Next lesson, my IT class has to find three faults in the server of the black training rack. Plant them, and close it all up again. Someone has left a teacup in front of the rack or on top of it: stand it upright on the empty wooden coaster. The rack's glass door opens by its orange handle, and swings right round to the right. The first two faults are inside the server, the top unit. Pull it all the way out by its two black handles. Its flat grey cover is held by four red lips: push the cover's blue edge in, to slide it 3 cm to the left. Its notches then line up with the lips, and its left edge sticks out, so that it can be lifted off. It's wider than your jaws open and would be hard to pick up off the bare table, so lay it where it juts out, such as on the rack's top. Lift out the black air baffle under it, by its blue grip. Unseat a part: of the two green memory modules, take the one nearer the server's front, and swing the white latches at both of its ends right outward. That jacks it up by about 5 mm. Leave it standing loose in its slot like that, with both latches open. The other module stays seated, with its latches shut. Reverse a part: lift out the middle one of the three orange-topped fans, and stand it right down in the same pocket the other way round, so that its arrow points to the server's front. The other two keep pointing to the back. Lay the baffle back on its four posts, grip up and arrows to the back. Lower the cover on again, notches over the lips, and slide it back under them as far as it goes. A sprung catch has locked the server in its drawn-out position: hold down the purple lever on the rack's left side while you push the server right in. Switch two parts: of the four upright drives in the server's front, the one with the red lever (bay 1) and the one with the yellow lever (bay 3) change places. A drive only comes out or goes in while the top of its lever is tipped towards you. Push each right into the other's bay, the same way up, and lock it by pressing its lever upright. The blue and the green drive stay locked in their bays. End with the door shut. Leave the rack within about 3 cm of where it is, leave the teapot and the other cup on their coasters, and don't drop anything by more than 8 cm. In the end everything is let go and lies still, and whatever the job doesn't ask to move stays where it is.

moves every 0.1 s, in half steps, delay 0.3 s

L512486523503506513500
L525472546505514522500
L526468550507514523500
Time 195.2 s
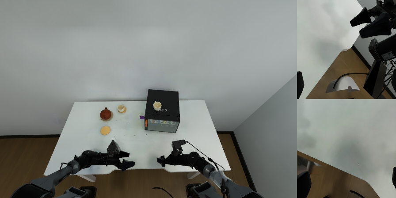C550 R527712307445579527583547531100 L479696304588545513543435437100

L528468554508512528500
L531470557509512533500
L528474551507508529500
L529474557512502530500
L532472562515496533500
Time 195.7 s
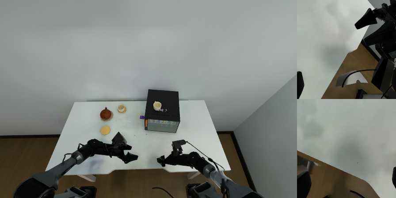C550 R527712307445579527583547531100 L484691314580559508547446430100

L529474557514494527500
L531472564517488527500
L534472569520484526500
L532474559519484521500
L531472564522480518500
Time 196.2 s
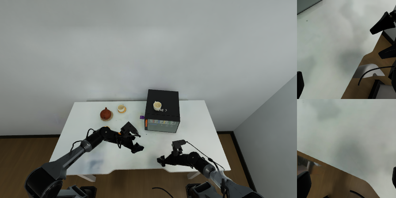C550 R527712307445579527583547531100 L490687325566574512556462427100

L536470570525476517500
L532474559521478512500
L532472565525474507500
L536470570528472507500
L533472558523478503500
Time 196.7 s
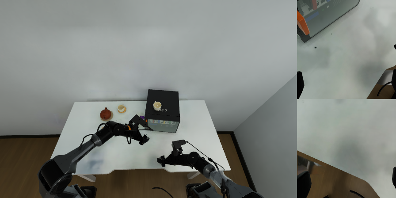C550 R527712307445579527583547531100 L495683338550581530571481432100

L536470563527476499500
L540470568531472497500
L535472555527478496500
L539470560529478493500
L542470568532476490500
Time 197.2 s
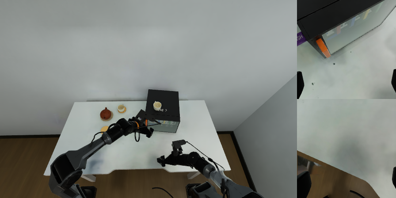C550 R527712307445579527583547531100 L500682351538578549582496444100

L538470554526482490500
L538472552526484487500
L538474549526486487500
L539474547525486485500
L534476538521492486500
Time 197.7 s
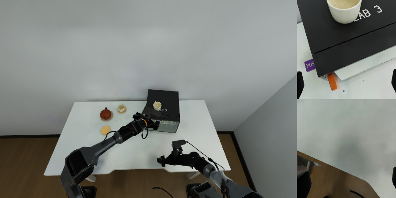C550 R527712307445579527583547531100 L504680363529569567590503457100

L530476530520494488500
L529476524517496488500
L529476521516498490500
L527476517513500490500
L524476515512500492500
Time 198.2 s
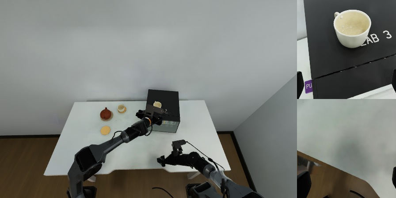C550 R527712307445579527583547531100 L508680372525558577594504467100

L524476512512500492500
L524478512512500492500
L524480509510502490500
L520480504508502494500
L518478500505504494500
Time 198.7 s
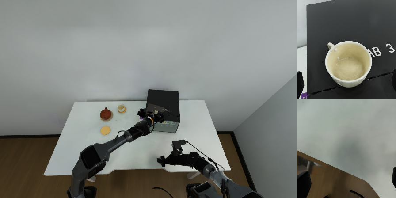C550 R527712307445579527583547531100 L510680376524553581595503470100

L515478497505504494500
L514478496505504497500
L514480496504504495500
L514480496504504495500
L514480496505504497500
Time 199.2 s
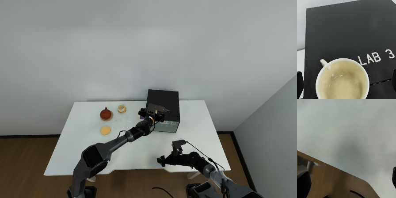C550 R527712307445579527583547531100 L511679377524551582596502470100

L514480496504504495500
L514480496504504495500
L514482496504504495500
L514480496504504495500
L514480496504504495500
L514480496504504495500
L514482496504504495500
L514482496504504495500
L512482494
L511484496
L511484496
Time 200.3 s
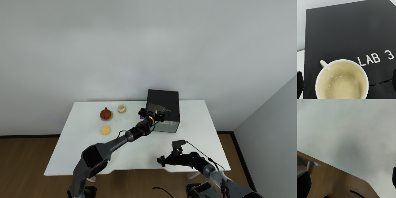C550 R527712307445579527583547531100 L511679377525551583595502470100

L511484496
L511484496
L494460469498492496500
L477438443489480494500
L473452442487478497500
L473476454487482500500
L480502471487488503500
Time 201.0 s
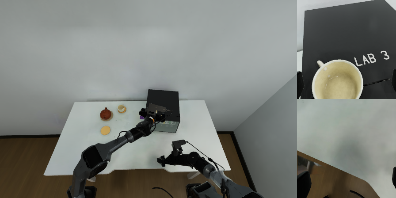C550 R527712307445579527583547531100 L512676373524551583596500472100

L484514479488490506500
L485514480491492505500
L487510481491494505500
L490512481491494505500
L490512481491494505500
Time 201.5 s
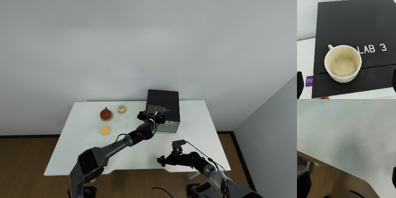C550 R527712307445579527583547531100 L508673367516557581598499482100

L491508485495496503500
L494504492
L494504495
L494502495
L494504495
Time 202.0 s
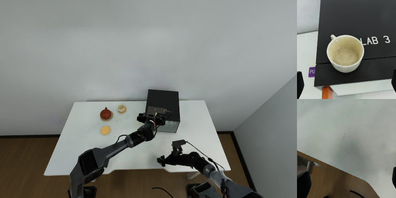C550 R527712307445579527583547531100 L508675364513559579599500484100

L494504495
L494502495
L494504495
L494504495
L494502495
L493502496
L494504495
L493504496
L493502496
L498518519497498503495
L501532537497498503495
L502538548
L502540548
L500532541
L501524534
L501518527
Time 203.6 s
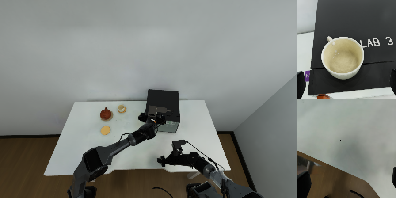C550 R527712307445579527583547531100 L509680370511560579599501485096

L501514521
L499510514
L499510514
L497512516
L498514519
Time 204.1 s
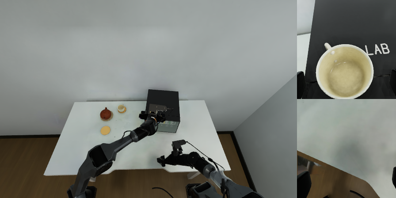C550 R527712307445579527583547531100 L509684375511560579599502485096

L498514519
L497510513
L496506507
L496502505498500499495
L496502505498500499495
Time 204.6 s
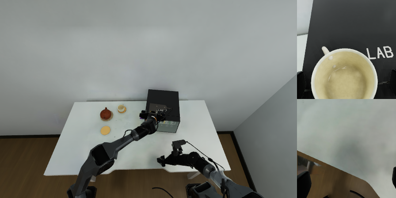C550 R527712307445579527583547531100 L510686378511560579599502485096

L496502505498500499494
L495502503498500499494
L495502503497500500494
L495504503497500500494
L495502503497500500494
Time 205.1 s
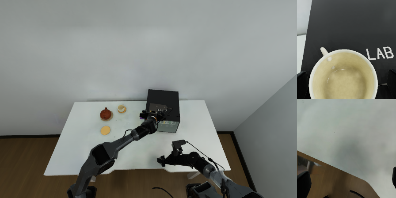C550 R527712307445579527583547531100 L510686378512560579599501484087

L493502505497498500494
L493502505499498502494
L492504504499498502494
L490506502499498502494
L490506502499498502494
